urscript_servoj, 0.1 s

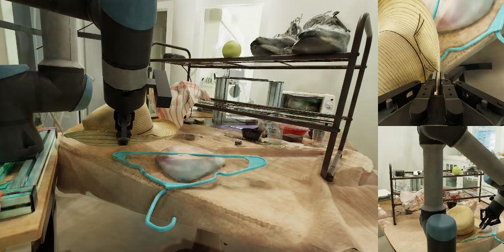R joints -253 -90 127 -99 -78 -66, 260 -216 94, 6 52 -85, -16 -84 -52, 6. Camera 183 -666 232, 47 85 -23, 88 -46 8
servoj([-4.4146, -1.5666, 2.2219, -1.7203, -1.3621, -1.1483])
rq_move(237)

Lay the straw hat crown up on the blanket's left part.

servoj([-4.3998, -1.5574, 2.2073, -1.6978, -1.3918, -1.2058])
rq_move(255)
